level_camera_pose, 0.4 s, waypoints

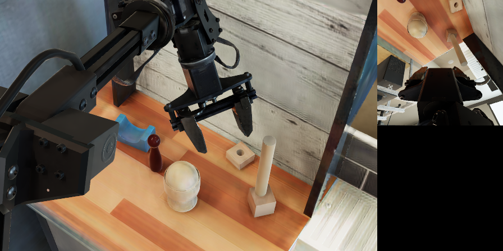R 36 500 394, 28 89 -35, 92 -16 35, 47. Camera 672, 0 78 63, 100 0 0
R509625348528589465592484535047

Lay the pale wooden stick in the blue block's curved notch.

R516625350552574458574486566046
